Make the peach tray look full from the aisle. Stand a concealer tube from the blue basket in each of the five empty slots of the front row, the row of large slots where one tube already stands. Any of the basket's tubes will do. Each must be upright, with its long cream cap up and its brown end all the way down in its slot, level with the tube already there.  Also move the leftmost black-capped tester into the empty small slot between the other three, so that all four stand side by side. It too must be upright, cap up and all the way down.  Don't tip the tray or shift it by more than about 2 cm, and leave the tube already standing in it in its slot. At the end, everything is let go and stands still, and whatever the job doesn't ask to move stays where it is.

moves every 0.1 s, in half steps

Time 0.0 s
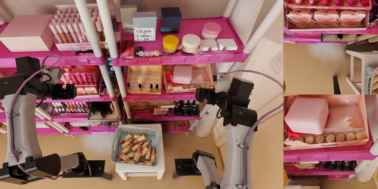C557 R574640347497559581600504500094 L408637343500588548600499502094

R491488522511496497460 L529504506502508501460
R482476547522492493460 L555510511504514500460
R459478566527486491460 L601522501503528499460
R444482577531484493464 L625528489503534499480
R427488575531482496474 L639528471504538500489
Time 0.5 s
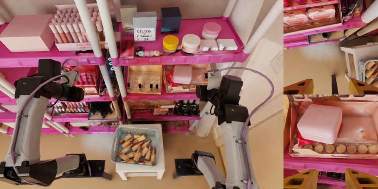C557 R565642354490553584599501512025 L426643342510589545598498481036

R418492570530482498491 L638530459507538499500
R410486561533482501500 L634532455507538499500
R403484556534482504500 L630532453508538497500
R401484543533484506500 L630536457508540497500
R400482536534484509500 L631540460506542497500
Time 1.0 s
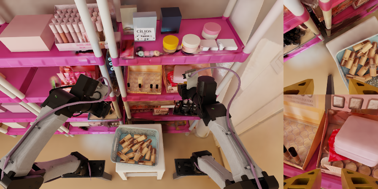C557 R546647362475545586596499529021 L454651332524589539587498450035

R398482523533484510500 L632542454506542497500
R397480516532484512500 L632542449505542498500
R396482505530484516500 L626548435503544499500
R396484496527486517500 L619550427503542499500
R404490486523486516500 L603552411502542501500
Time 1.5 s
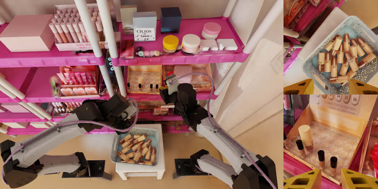C557 R521651360457534584589498546021 L482663315537589526560498420035

R411492481519486516500 L593552400502542501500
R431496480515490515500 L568548409501534503500
R445500480510492512500 L545542422500528504500
R469492491508498511500 L524524458501512503500
R486484502507502508500 L509510487
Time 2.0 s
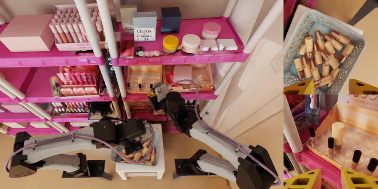C557 R508655354448530580584500555021 L494672297539591515538498408035

R498480508507506508500 L503504504
R501482507507504508500 L499502506
R499484506505504507500 L497504505
R497486505506502505500 L497504505
R498488504504502505500 L496504503
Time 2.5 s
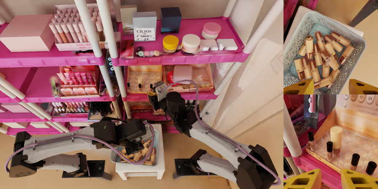C557 R508654355449527581585500553021 L494672297540590516540499408035

R498492504 L497502501
R499496502 L497502501
hold
hold
hold
R478484511511494508500 L525518508498488487500
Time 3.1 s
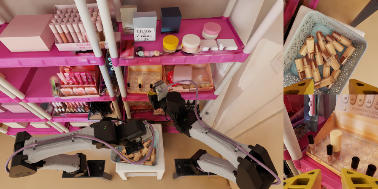C557 R508653356449525582585501553021 L494672297540590517541499409035

R458466523523490516500 L552532518495474475500
R435488538523482516500 L548576520489458474500
R421510543520478513500 L539604520484446474500
R416536544514474507500 L510626512481438481500
R413542541512474504500 L492632507478434482500
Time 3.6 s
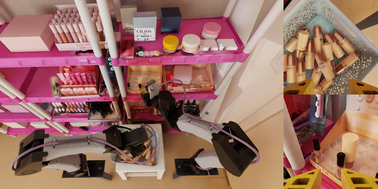C557 R497663364442521579581502559021 L494695299537591519564490424035

R423530535510476503500 L476620503480432487500
R431514532510478503500 L464610499480430490500
R453484521512484506500 L477574501484440492500
R471470512512488506500 L490546502489450492500
R484466505511492506500 L509514505494468490500
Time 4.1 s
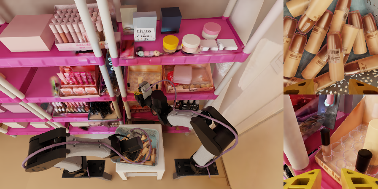C557 R488671368435521573575503566021 L485716297528594520587484453035

R487468504510494503500 L513500505498480490500
R488474505508496502500 L510498503501490494500
R488474505508496502500 L504498502
R491478504506496501500
R495488502
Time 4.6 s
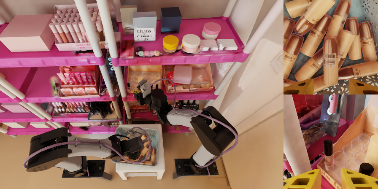C557 R487667369434518573574502567021 L487715298530593522589481459035

hold
hold
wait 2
R495498506503500504500
R489494512508500506500
R479500518510500507500
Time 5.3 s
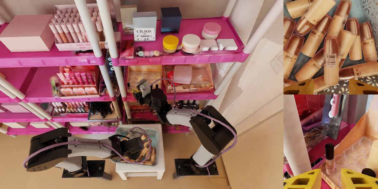C557 R486666369433515573574501568021 L487715298530593522589481459035

R472508524510500507500
R469514525510500507500
R468514526508500506500
R471508525508500506500
R475502526506500505500
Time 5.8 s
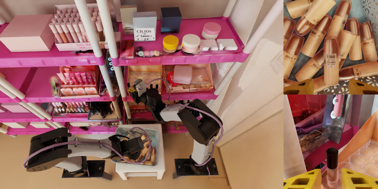C557 R480670374432511572573500569021 L487715298530593522589481459035

R476498524504500505500
R477498522
R481502519
R484508514
R491514509
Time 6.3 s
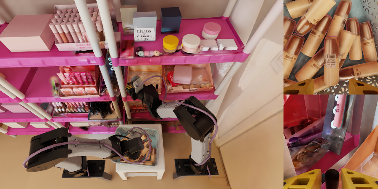C557 R476668379431507572572500569021 L487715298530593522589481459035

R495518504
R497518501
R497520501
R497520501
R498518499
R498512499
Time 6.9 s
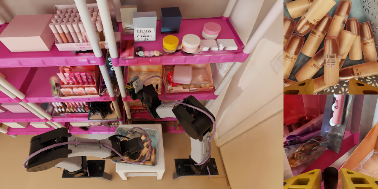C557 R476669379432508573573500568020 L487715298530593522589481459035

R499506497
R499504497
R499504497
R499504497
R499504497
R499504497
R499504497
R499504497
R499504497
R499504497
R499504497500500500486
R499504497500500500486
R502502501500500500493
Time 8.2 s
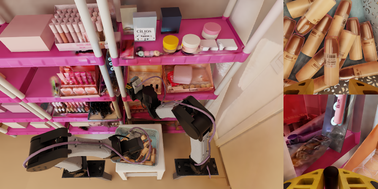C557 R475670379432508573573500568014 L486715298529593522589481459035

R504502502500500500494
R504502502500500500494
R504502502
R504502502
R504498502
R504492502
R504480502
R504470502
R504452500
R506432501500502500490
R518420491503506504490
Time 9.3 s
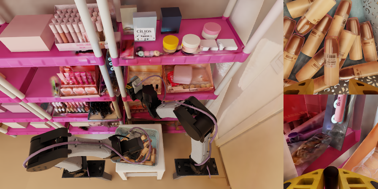C557 R475669378432512572573500569014 L486715298529593522589481459035

R528406485508510506490
R544416476509520509490
R557440464508528506490
R561468469504542505490
R562476480503554504490
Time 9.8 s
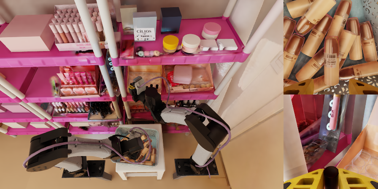C557 R481662372440511579580499561014 L486715298529593522589481459035

R562472494502564505490
R568466499503570506490
R575466503502574505490
R580470506502576505490
R581470513498574504490
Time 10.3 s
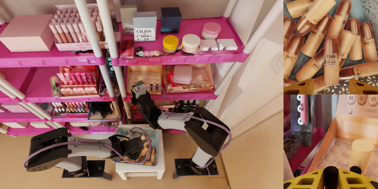C557 R488664370471514595595497530014 L486715298529593522589481459035

R580464524497572505490
R574462536499562506490
R568472542499554506490
R557492538499540502490
R549502537497530501490
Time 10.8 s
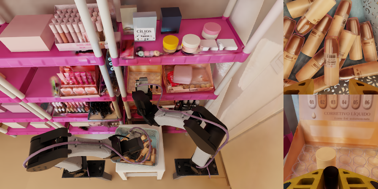C557 R497662376499516599600499502014 L486715298529593522589481459035

R540500527500522500490
R528490519503516504490
R519480515504512505490
R517474511506510505490
R517474511506510505490
R517474511506510505490
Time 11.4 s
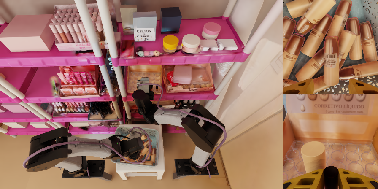C557 R499665378503518598600497498014 L486715298529593522589481459035

R517474511506510505490
R515474510504508505490
R508480506504506505490
R504486502
R503492499
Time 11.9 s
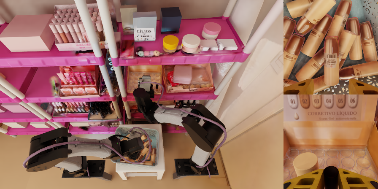C557 R501663379507516598600499493013 L486715298529593522589481459035

R501494498
R500496500
R498496499
R500496500
R501496498
R498496499
R500496500
R500496500
R500496500
R498496499
R498494495
R496494491
R496496491
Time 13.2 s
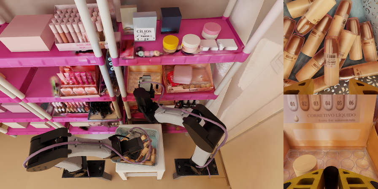C557 R501662379507516599600500493013 L486715298529593522589481459035

R498502490
R500510491
R500516491
R499520493
R500524491499498497490
R500524491
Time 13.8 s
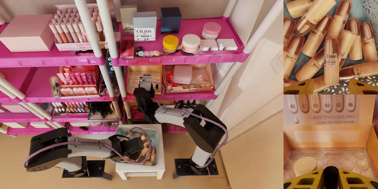C557 R502661379507515599600501493013 L486715298529593522589481459035

R500524491
R497522492
R497522492
R497520494
R496516495
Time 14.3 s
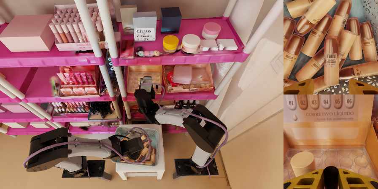C557 R502662378507515599600501493014 L486715298529593522589481459035

R495510497
R496510500
R497510501
R499510502
R500510500
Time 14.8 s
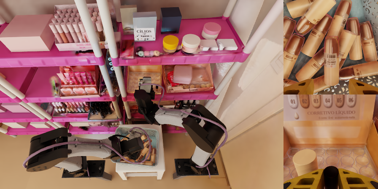C557 R501663378506515599600500494014 L486715298529593522589481459035

R500506500
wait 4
R500504500
R500506500
R500510500
R504512502
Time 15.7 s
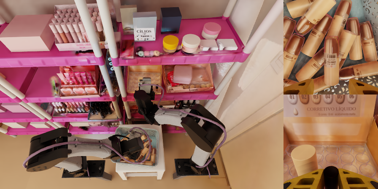C557 R502665378506516599600499494014 L486715298529593522589481459035

R504512505
R504508505
R504508505
R504510505
R502510505
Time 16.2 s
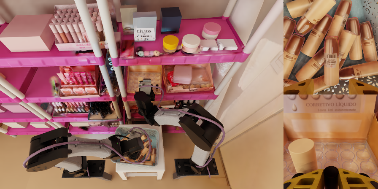C557 R502667378506516599600499494014 L486715298529593522589481459035

R501504507
R502502505
R502498505
R502498505
R502498505
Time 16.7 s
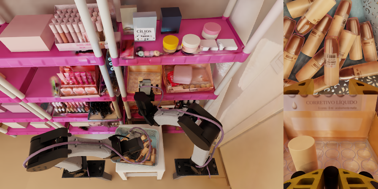C557 R501668378506516599600499494014 L486715298529593522589481459035

R503498504
R503498504
R503498504
R503498504
R504498502
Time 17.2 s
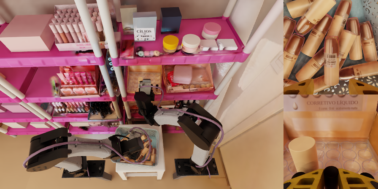C557 R501668378505515599600499495014 L486715298529593522589481459035

hold
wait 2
R500500500 L513514505490504502500
R500502500 L524526510483508502500
R498504499 L535548516478508504500
R496506495 L544560523478508502500
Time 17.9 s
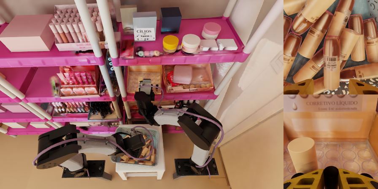C557 R501668378506515599600500494014 L488721299526595514590482460035

R496508495 L541562512484508501500
R497508496 L533556501489508499500
R497506496498500499514 L526546498495508497500
R497504496498500499507 L524540501497506496500
R498502487498502499505 L521538502
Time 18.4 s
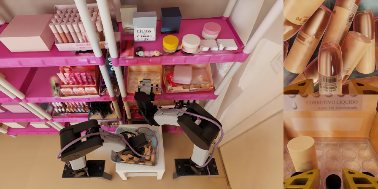C557 R501668378506515599600500494022 L490731299524597507589481459035

R498500478 L517536502499502497500
R497494458 L513532500498502499495
R495488436 L507528499497502501495
R492474419501494503500 L506520501
R494460416503488506500 L506514501
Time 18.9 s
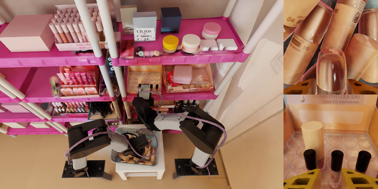C557 R499669369503516599600498498021 L491735299523597507589482459031

R505464430503472506500 L508510502500502500482
R512474447500460504500 L506510501500502500482
R510484460499442502500 L505510503500500500487
R503482468499432502500 L505510503500500500487
R497480471501426503500 L499496502497500501487
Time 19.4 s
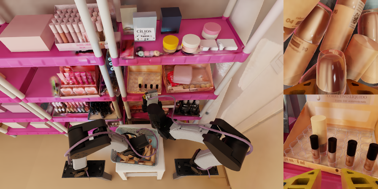C557 R505667360477518596597499523021 L491735299523597507589481459026

R488478467503422504500 L495482502496498503490
R482478466505428503500 L492462503489490499490
R480480465505436503500 L491440504485482494490
R475482469505454503500 L493428514479470489490
R476484476504468502500 L493428519473460486490
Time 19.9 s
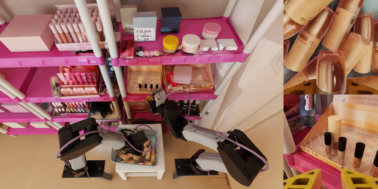C557 R506665357448518584585501553021 L490728301526596503591476468026

R481486481504480502500 L488434519466454487490
R489488487504488502500 L484438514461450489490
R495486493504494502500 L482438513457448487490
R498486495 L482436513456446484490
R500488496 L479434514453444482490
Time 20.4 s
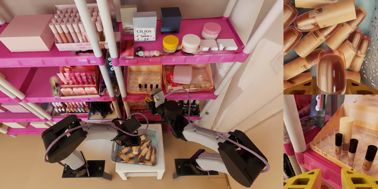C557 R504664355443517580581501558021 L487718307535593493593465505026

R501492498 L481430515452444480490
L479428514450444479490
L479426514450444479490
L478422511451444477490
L477418510450446474490
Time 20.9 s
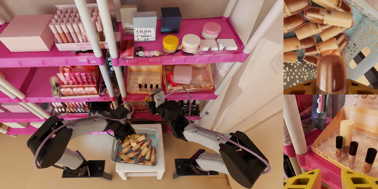C557 R504663355442516580581501558021 L482706313551585486579461548026

L477414510449446471490
L475412509449446471490
L476410508449448469490
L475408505450450467490
R480510483495504502525 L475404505449450464490
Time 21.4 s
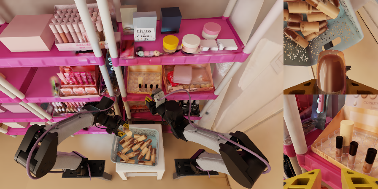C557 R504663355442516580581501558021 L476694318567573487552466578026

R458520464488508505525 L474400502448450462490
R428530426483510507514 L471398503451452461490
R415542404477514509500 L470398502453454460490
R426546387477520509500 L475408500460462464490
R444542383481526510500 L479420498466470466490
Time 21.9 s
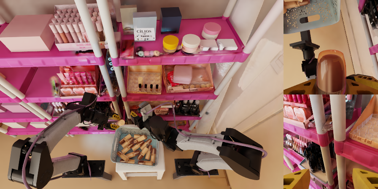C557 R488667337439520577579507561045 L468680323583556497517480597026

R467528377487530511500 L491442491475482474490
R481518373493530514500 L499460488482492482490
R499504368499528520500 L505470487489498487490
R509492365504526522500 L504474488492498489490
R513478392505524525500 L505476491494498490490
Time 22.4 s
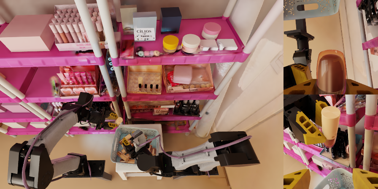C557 R479672302439518577579515559045 L467675322587550499508488599026

R515472420507522526500 L504476493496498491490
R500462491506522519500 L503480495497500492490
R483458541504520513500 L501486498
R473454565502514510500 L500492500
R466458566503508506500
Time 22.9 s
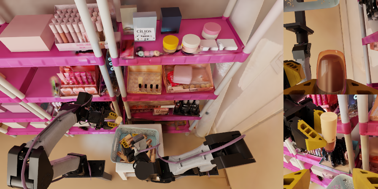C557 R479667304447511584584521550045 L467672322589546498508489599026

R469474533
R473486509
R479490493
R483490493
R485492494
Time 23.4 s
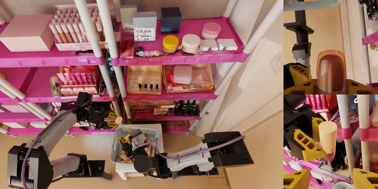C557 R477665307447510584584520551045 L467672322589546498508490599026

R487492495
R488492496
R493494496
R496498498
hold
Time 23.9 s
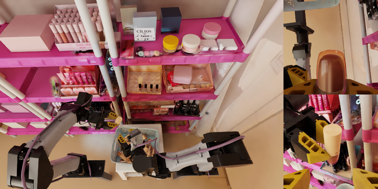C557 R476664306446510584583521551045 L467672322589546498508489599026

hold
hold
hold
R493496510497498501500
R485492519
R479486536496496500500
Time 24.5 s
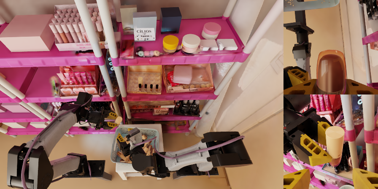C557 R474663308445510583583522552045 L467672322589546498508489599026

R477486549496498500500
R480490548
R482494543497498496500
R487502525498496495500
R494506512498498495500
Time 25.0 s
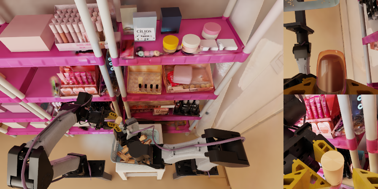C557 R471659316445510583582525551045 L467672322589546498508489599026

R496508503498498495500
R499508502498498495500
R501506503
R501506503
R503504504
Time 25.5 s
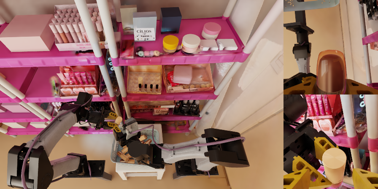C557 R471660316444511582582524552045 L467672322589546498508489599026

R503500504
hold
hold
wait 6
R497494505
R493490510
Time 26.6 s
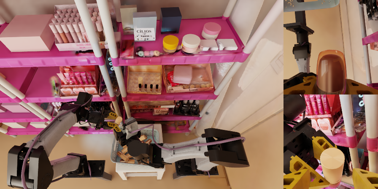C557 R471660317445512583582523552045 L467672322589546498508489599026

R490488520
R487490525502500501500
R487498525
R487504520
R488508510503498495491
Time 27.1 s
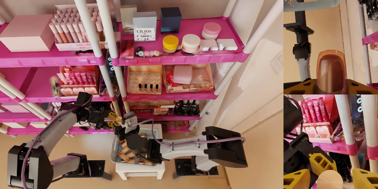C557 R470657322446510583582526550045 L467672322589546498508489599026

R490510502503498495491
R492510498503498495494
R492510498
R492510498
R492510498
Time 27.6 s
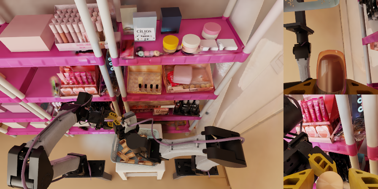C557 R469657322446510583583525550036 L467672322589546498508489599026

R494508499502498496477
R496502498501498498477
R500498500502500501487
R501498498502500501487
R501498498500500500487
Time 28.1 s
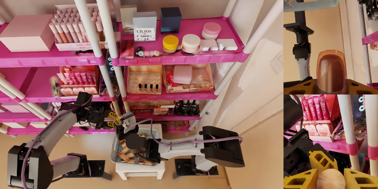C557 R468658322445511583583524551027 L467672322589546498508489599026

hold
hold
L501502498500500500518
L501502498500500500518
L501502498500500500514
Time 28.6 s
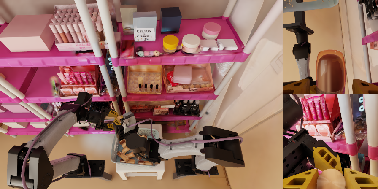C557 R468658322445511583583523551027 L467672322589546499508488599043

hold
hold
L500502496
R511506501502496496490 L482496491499502502500
R521510499502494492490 L466490487501504503500
R546504520509488478490 L453484491503510506492
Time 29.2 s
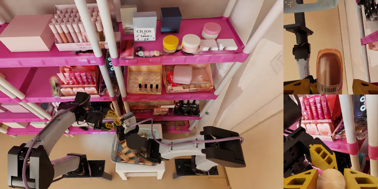C557 R469659322444511582582522553027 L464671322588547500507488599042

R568496542517484468490 L451482495507516508492
R597476569528484456490 L476504485515532515495
R608464574534480448490 L500528473521548520500
R596458568537478450490 L520548465526560525500
R576462562536478453490 L529556466529566526500
